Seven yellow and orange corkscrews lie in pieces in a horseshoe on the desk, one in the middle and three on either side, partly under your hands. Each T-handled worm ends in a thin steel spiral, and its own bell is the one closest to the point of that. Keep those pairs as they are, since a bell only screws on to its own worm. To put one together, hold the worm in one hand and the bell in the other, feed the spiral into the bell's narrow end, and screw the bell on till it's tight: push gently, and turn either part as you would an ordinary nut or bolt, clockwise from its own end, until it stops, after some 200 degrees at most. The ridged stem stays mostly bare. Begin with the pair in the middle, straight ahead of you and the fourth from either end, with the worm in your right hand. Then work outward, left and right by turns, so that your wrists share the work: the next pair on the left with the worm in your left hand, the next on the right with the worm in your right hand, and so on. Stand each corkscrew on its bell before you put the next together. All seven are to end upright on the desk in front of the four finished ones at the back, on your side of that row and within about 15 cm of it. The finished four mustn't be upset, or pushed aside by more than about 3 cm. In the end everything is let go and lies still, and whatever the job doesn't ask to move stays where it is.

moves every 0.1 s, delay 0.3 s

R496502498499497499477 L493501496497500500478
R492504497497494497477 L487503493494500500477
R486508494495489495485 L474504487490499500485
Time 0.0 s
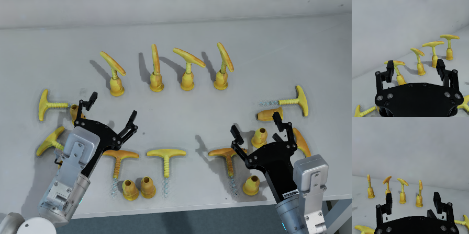C559 R534672352467488594594496533071e576688213 L470674362540492591590522463070e412684227

R480509492494485494500 L465506482486499500500
R474514490492480491500 L454507476482499500500
R470516488491476490500 L448508472479499500500
R470517487491475489500 L452506474482499501500
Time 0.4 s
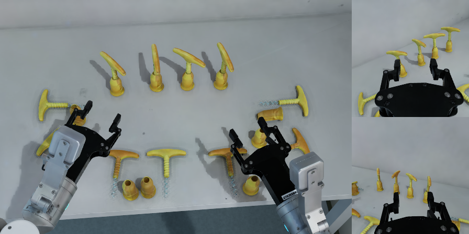C559 R529675350455495589589493544049e580686215 L464676358539503592591516461049e407683223

R470518487490475489500 L458504478485499501500
R469517488490475489500 L470503485489499501500
R469517488490475489500 L478501490492499501500
R470517488490476489500 L490501494496500500500
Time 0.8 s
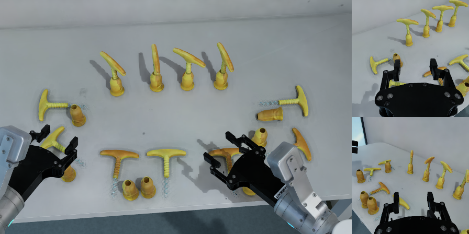C559 R516682344428515567567490574048e588681224 L445680347539529588591503459049e396677215

R471517489491476489500 L496499499
R472521493493481492500
R475526497494486494500
R482525498496492496500
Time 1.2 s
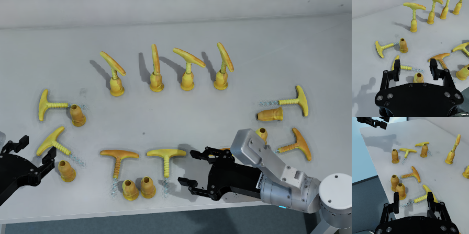C559 R503690337412535533534496594048e590674241 L438681344538538585591500459049e392674213

R489518502
R496510501
R499504500
hold
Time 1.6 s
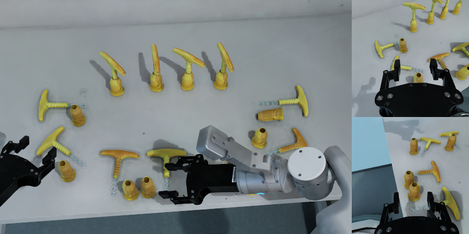C559 R494699336411543515517500599048e584671252 L438681344538538585591500459049e392673213

hold
R496507502
R491512503
R485516503
R482518505501501500500
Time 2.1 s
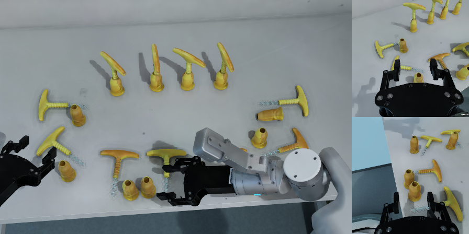C559 R493701336411544515517500599048e582671253 L438681344538537585591500459049e392673213

R483514504
R485510502
R492505501500500500460
R497501500500500500460
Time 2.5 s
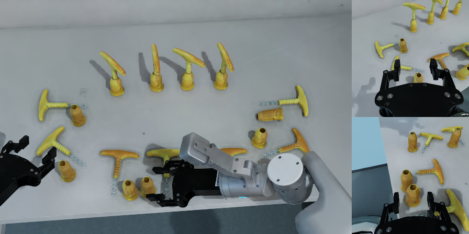C559 R488708338411544516518499598048e578673254 L438681344538537585591500459049e392673213

R500500500500500500465
R500500500500500500472
R500499500500500500472
R500500500500500500472
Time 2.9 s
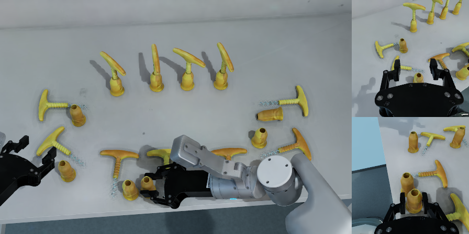C559 R485710338411544516518500598029e575673255 L438681344538537585591500459049e392673213

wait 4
R502492501
R504484501
R503475515500504500490
R502471528500509500490
R496475548501515501490
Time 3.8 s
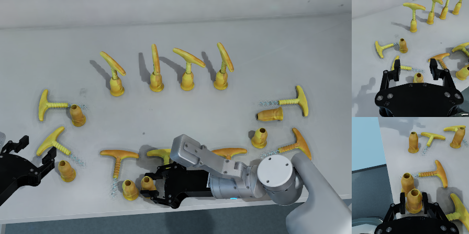C559 R485708338412544516518500598028e575673255 L438681344538537585591500459049e392673213

R491484561501519501490
R486497559500518501490
R483505553500515501490
R481517534500508500490
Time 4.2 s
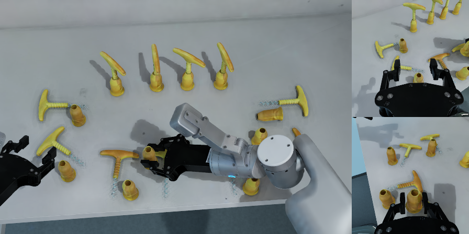C559 R485700353416544531534500594028e572670259 L438681344538537585591500459049e392673213

R481523518
R489524507
R496517502
R500509501
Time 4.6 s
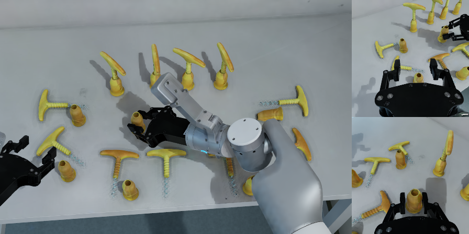C559 R478704371422543545549499587028e558666267 L438681344538537585591500459049e392673213

R499502500
R499499500500500500520
R499499500500500500520
R500500500500500500517
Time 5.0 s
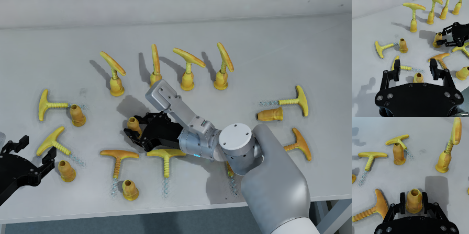C559 R476710372422544545550500587028e553664269 L438681344538537585591500459049e392673213

hold
hold
hold
hold
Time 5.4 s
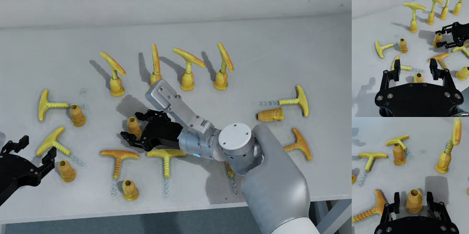C559 R476709372422544545550500587047e554664268 L438681344538537585591500459049e392674213

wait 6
R506495497 L506502502
R512491493 L512505505501499499500
R525485495499498499488 L524510510503499499500
R533479498499495498488 L532514513504499498500
R543481502499487494492 L543518517504499497500
R547488501497479491500 L550521521505499497500
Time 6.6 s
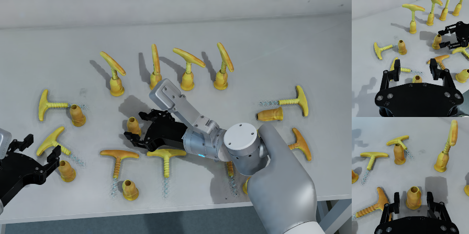C559 R479707370422544544549500587045e557665268 L441682345537536586592501460049e394675214

R541498489498483491500 L554522522505500497500
R530504473498489493500 L553524522505499497500
R519512469498492496500 L542524520504499497500
R512509478499495498500 L532526517502500498500
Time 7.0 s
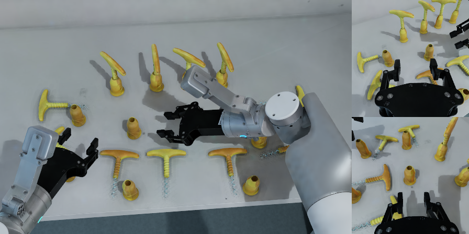C559 R495701368418552524528499596036e564656273 L457689353536528589593501462049e405682220

R505504489499497499500e512499497 L516522513
R502502496e508495501 L510517508
R502501501 L504509504
L504503501
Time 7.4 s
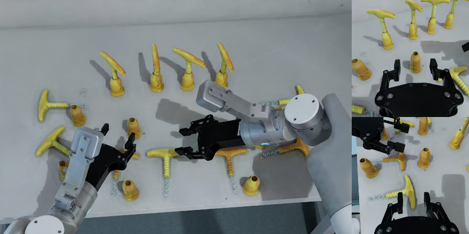C559 R502704358419556514518501598036e572657271 L472700362536522591593501463049e416686227

L503500500
L503500499
L502500499
L502500499
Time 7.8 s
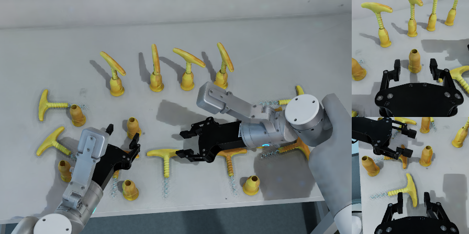C559 R502704358419557514517500598036e573656271 L472702363535523591593501463049e418686229

L502500499
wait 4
R498505500 L502505505
R495510501 L504510509
R491517501 L506514515
R490522502 L507515519500501499500
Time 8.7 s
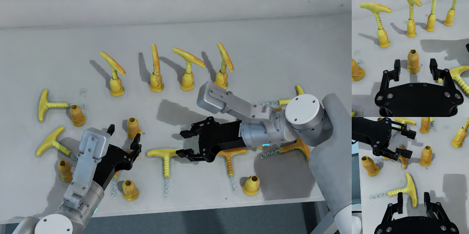C559 R503705358419557514518500598036e572656272 L473702363536522591593501463049e418686230

R493519501 L507510519
R496515500 L505506516
R499511500 L503501509501500500460
R499509499 L501500503500500500460
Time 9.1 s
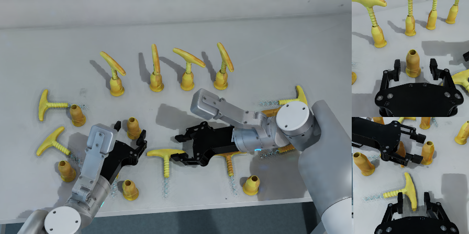C559 R500711359419557514518500598036e568656273 L475708369537522590593500462049e422685234

R499504500500501500464 L499501501500500500464
R499501500500500500464 L499501501500500500472
R500501499500500500477 L499501501500500500472
R500501499500500500487 L499500500500500500472
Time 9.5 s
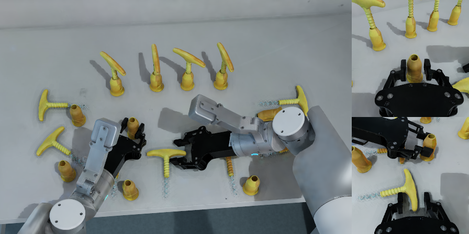C559 R499715359419557515518500598029e565656273 L477709372537522590593500462029e424685238

R500501498500500500487 L500500500
R500501499500500500487
hold
hold
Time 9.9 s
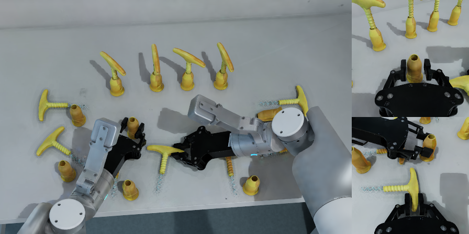C559 R499715359419557515518500598014e565656273 L476709372537521590593500462029e424685238

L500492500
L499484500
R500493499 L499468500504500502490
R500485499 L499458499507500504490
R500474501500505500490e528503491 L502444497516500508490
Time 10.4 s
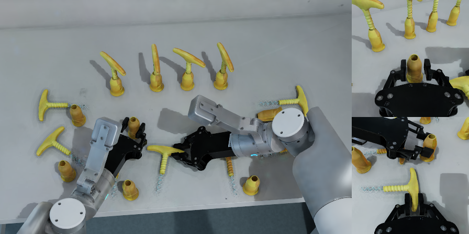C559 R499715359419557515518500598014e566656273 L477706372538522590592500462029e423685238

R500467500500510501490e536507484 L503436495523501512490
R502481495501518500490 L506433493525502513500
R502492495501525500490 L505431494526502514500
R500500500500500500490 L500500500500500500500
